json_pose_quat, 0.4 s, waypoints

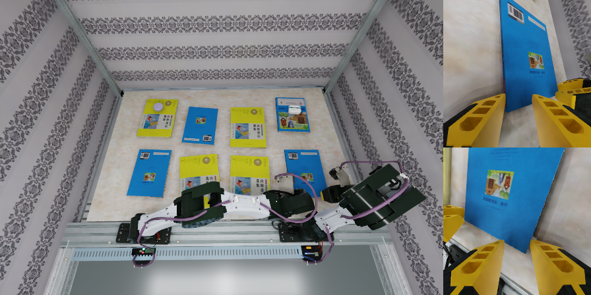R 138 -417 24, 21 43 -88, 24 -89 -38, 39. L 146 -286 27, 54 -54 -65, -13 -82 56, 39. Camera -102 2 848, 49 1 -87, -1 -100 -1
{"right": {"position": [0.138, -0.417, 0.024], "rotation": [0.210, -0.964, -0.098, -0.130], "gripper": 0.039}, "left": {"position": [0.146, -0.286, 0.027], "rotation": [0.303, 0.907, 0.024, 0.291], "gripper": 0.039}}

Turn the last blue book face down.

{"right": {"position": [0.126, -0.390, 0.028], "rotation": [0.263, -0.955, -0.086, -0.107], "gripper": 0.038}, "left": {"position": [0.138, -0.311, 0.037], "rotation": [0.351, 0.899, 0.031, 0.261], "gripper": 0.037}}
